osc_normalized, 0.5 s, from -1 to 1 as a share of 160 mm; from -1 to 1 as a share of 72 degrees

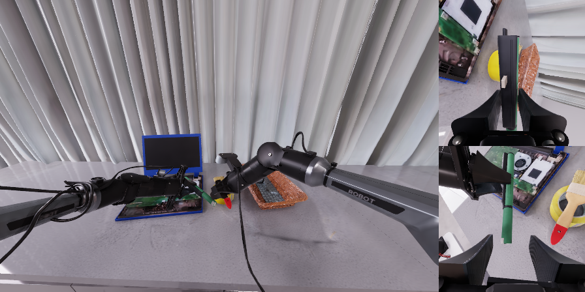R 327 -17 172, 27 60 -76, 65 -69 -31, 49. L 400 90 140, 58 -64 -50, 35 -36 87, 23. Camera 1 -14 472, 93 -1 -37, -2 -100 0

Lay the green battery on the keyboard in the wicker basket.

[-0.003, 0.001, -0.001, -0.001, -0.001, -0.001, 0.00, 0.005, -0.003, 0.015, 0.000, -0.005, 0.000, 1.00]
